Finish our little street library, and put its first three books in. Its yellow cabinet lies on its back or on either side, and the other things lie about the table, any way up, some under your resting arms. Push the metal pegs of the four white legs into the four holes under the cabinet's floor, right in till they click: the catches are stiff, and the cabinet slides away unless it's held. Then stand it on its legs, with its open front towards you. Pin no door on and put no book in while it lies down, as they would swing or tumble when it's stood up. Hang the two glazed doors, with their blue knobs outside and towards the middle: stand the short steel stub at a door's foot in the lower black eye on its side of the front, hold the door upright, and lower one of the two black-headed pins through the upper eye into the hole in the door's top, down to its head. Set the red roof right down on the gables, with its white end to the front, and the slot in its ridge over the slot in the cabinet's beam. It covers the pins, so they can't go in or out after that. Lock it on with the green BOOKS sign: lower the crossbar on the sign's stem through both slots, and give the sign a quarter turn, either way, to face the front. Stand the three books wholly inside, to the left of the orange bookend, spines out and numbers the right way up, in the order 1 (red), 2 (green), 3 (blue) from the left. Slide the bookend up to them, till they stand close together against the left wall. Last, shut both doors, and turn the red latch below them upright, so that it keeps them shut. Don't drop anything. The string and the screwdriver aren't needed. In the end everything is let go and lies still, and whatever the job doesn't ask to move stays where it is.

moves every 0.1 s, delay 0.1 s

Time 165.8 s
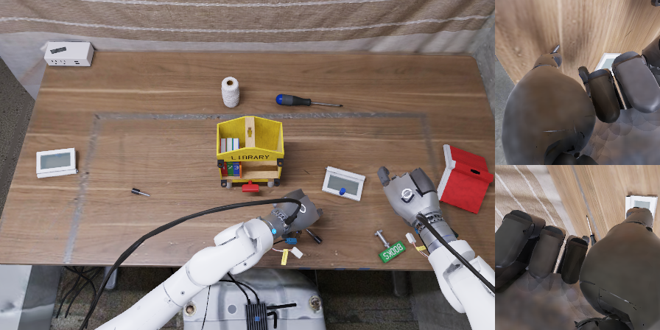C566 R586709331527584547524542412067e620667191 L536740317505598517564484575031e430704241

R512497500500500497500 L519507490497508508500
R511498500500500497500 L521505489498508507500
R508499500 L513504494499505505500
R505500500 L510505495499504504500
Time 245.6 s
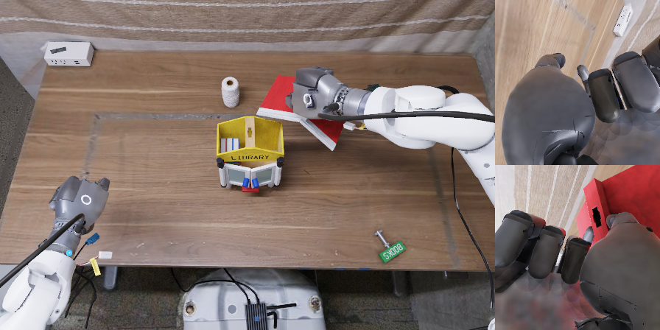C566 R529674368516574565591514462020e613654275 L410708323461582541514461591023e399677182

R466507491502486496490
R467507490502487497490
R469507490501488496490
R468508489502487495490
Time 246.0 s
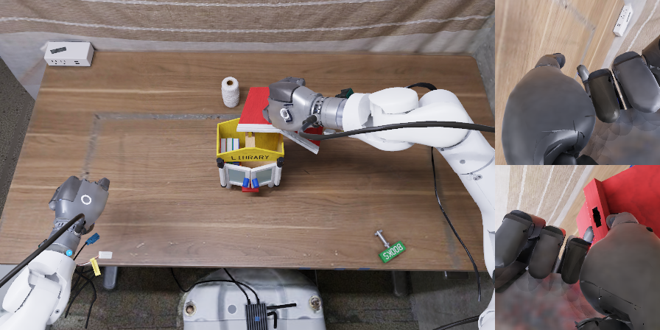C566 R516678364508572569597510479020e608655280 L410708323461582541514461591023e399677182

R469507490502487496490
R473509491501489497490
R477510492501490497490
R481510492501492497490
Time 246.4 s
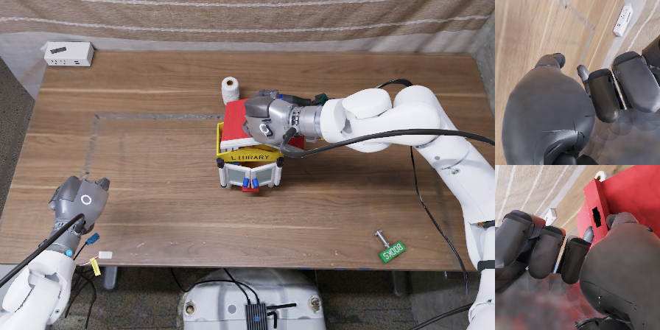C566 R505682360500570572600505496020e603655284 L410708323461582541514461591023e399677182

R487507494500494498490
R490507497500496498490e501492503
R493507499501497498490e503492502
R496507499501498498490
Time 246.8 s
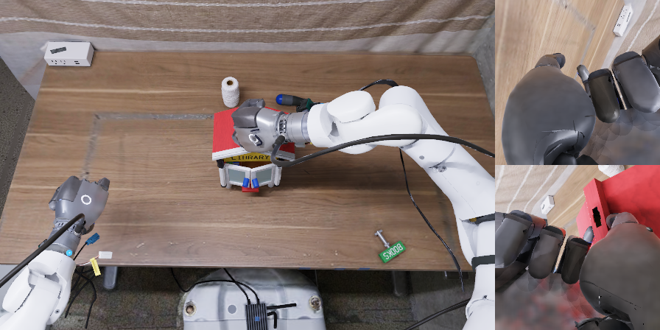C566 R501685358497570572600502502020e601655286 L410708323461582541514461591023e399677182

R495505497501498499490
R495504498501498500490
R496502498
R498504499
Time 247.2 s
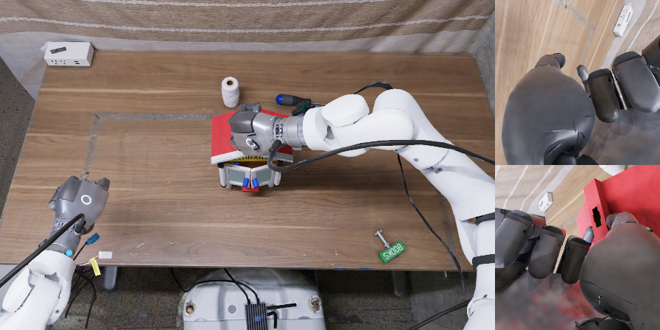C566 R499688357496570572600501504020e601654286 L410708323461582541514461591023e399677182

R498504500e503496499
R498505499e503496499
R500502500
hold
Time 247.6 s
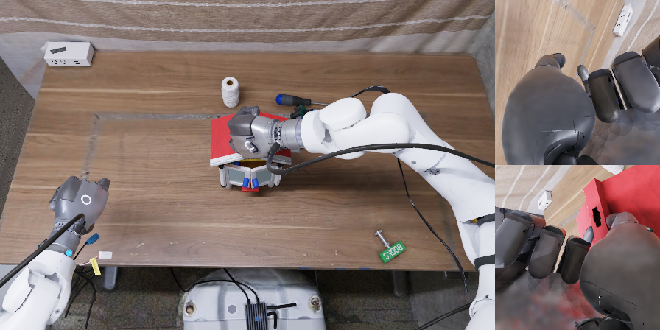C566 R499690357496570572600502505020e602654285 L410708323461582541514461591024e399677182

R500497501
R500498501
R501498501
R501498501
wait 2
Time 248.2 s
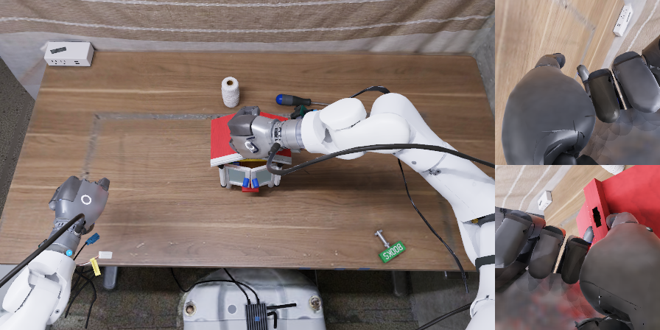C566 R499689357496569572600502505020e602654285 L410708323461582541514461591024e399677182

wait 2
R499503500501499500490
R499506499502499500490
R500506498
R500507498
R500507499
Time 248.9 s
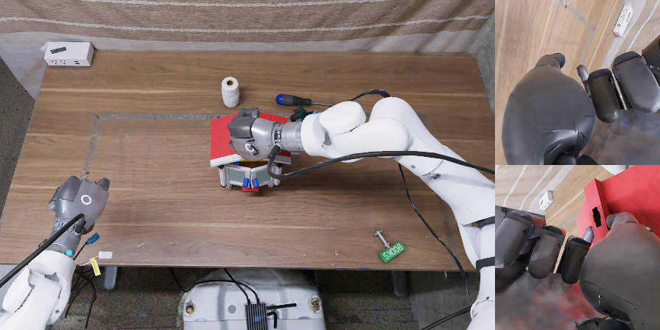C566 R499690358495568573600502505020e602655284 L410708323461582541514461591024e399677182

R500509499
R500509499
R500506499
R501503499
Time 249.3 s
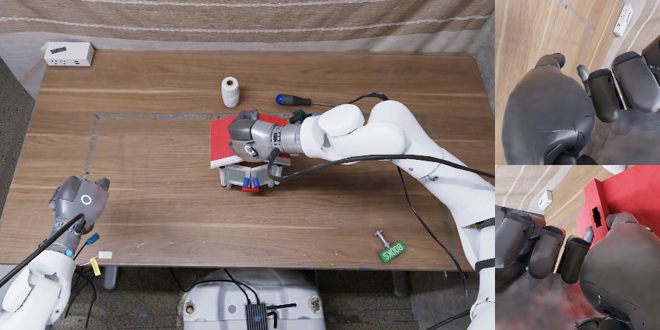C566 R498692357495568573600502506020e603656284 L410708323461582541514461591024e399677182

R501502499
R501502499
R500502499
R500502499
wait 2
R500501500500500499522
R500501500500500499522
R500501499500500500519
hold
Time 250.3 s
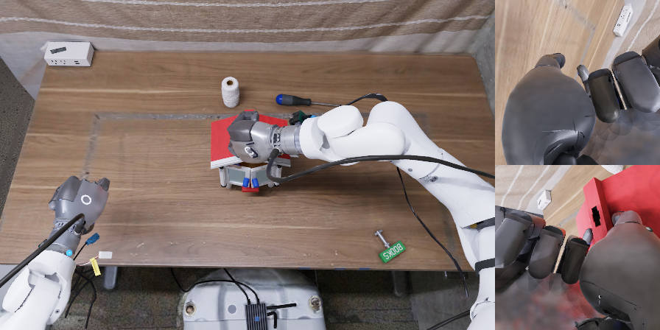C566 R499693357495568573600501505036e603656284 L410708323461582541514461591024e399677182

hold
R500498501
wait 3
R500486495
R501473489
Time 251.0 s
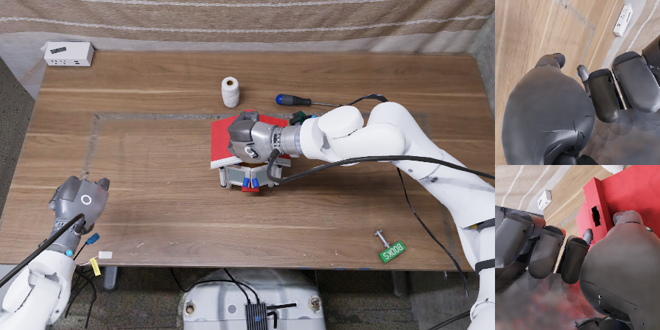C566 R499692356495569573600502505037e603655284 L410708323461582541514461591024e399677182

R505468488501503501500
R510471490501505503500
R515480489500509506500
R519485489498513508500
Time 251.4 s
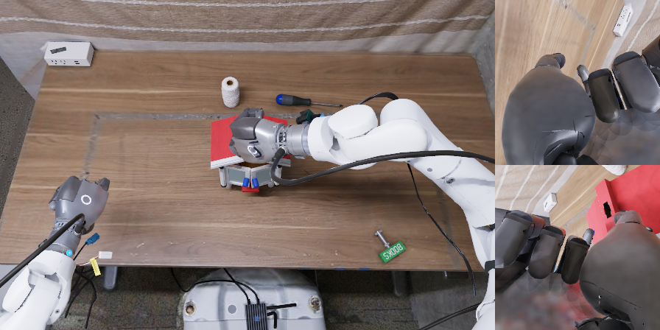C566 R502680351497568573600507498037e608653280 L410708323461582541514461591024e399677182

R523492488497515509500
R525494488497516510500
R526496487497517510500
R526497486497517510500
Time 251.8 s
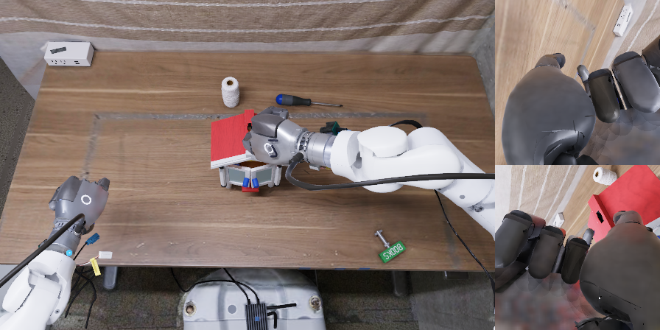C566 R511676347503572569595520475037e617653269 L410708323461582541514461591024e399677182

R526496486497517510500
R526496486497517510500
R525496486497516510500
R525497486497516510500
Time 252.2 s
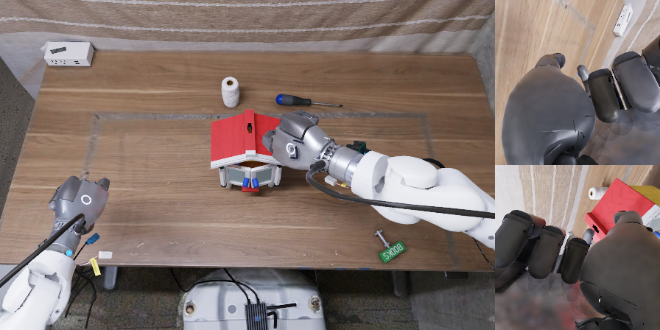C566 R521673343508576565582532452037e626650254 L410708323461582541514461591024e399677182

R525502486497517510500e511487460
R525508486496517510500e507488460
R525520484495516510500
R525528485496516509500
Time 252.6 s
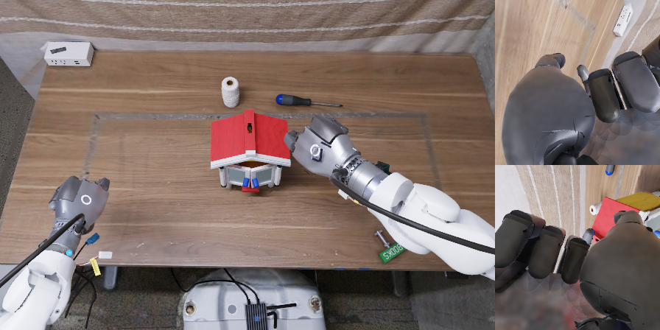C566 R531673339511580560563541434037e630648239 L410708323461582541514461591024e399677182

R517525487497511507500e494549473
R513529486495509508500e490552472
R514528490497511508500
R514530490496511508500
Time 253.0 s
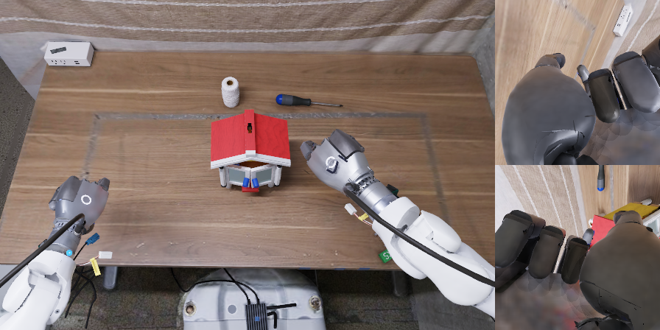C566 R539682336513582556547545424037e628661228 L410708323461582541514461591024e399677182

R513534487495510508500
R516535488496512508500
R514534488496511508500
R513535487495510508500
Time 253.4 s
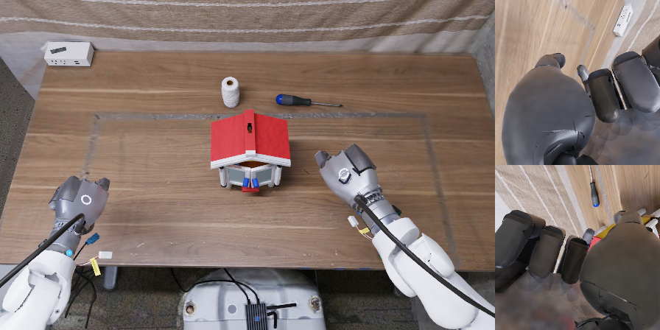C566 R546693333512585551530546416037e624670217 L410708323461582541514461591024e399677182

R516535487496511509500
R516533489496511508500e485518471
R516536488495512508500e483518473
R517536489496512508500
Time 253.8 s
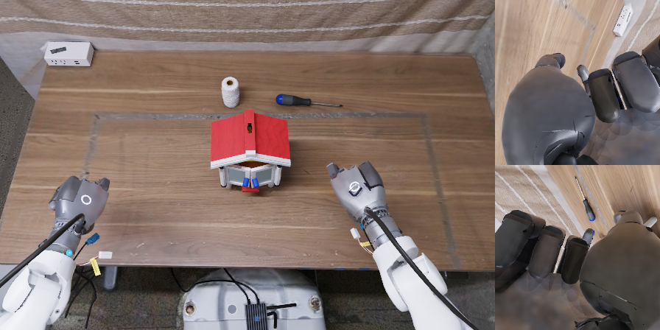C566 R552704330511588547512546412037e620676206 L410708323461582541514461591024e399677182

R514534489496511508500
R516534488496511508500
R517534488496513509500
R515530489496511507500
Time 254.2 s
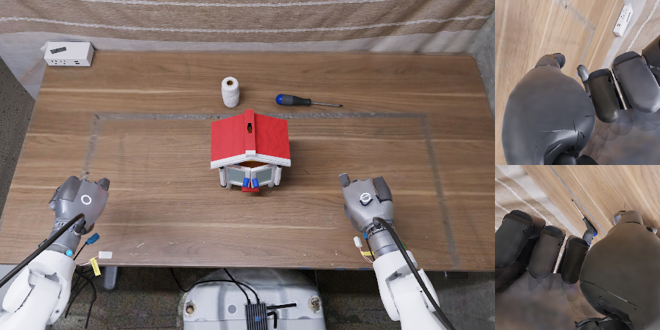C566 R559715327508590542492543410037e614681198 L410708323461582541514461591024e399677182

R516528488496512509500
R521528488496515510500
R515522490497510507500
R514518490497510507500
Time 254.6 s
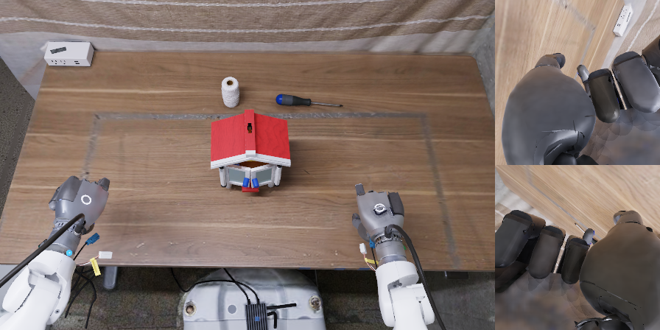C566 R566724323504593537473537411037e607685191 L410708323461582541514461591024e399677182

R520518488497514509500
R524522486496517511500
R523522485495517512500
R524520486496517512500
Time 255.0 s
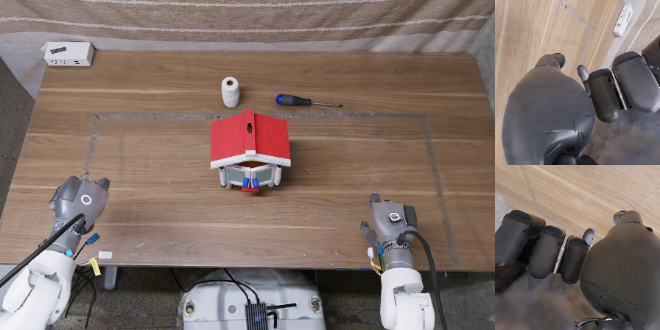C566 R575730319499595533450527418037e600688186 L410708323461582541514461591024e399677182

R525519487496517511500
R526519487496518510500
R525519488497517511500
R515511493498510507500
